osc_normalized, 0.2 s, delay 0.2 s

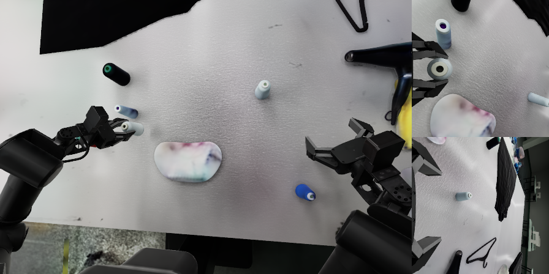R 361 -419 232, 75 33 -57, 40 -92 -1, 107. L 375 196 122, 29 -39 -87, -80 -60 1, 41. Camera 296 -200 792, 7 16 -98, 1 -99 -16

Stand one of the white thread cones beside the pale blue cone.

[0.000, 0.000, 0.000, 0.000, 0.000, 0.000, -1.00, 0.224, -0.032, -0.092, -0.005, -0.009, -0.016, 1.00]
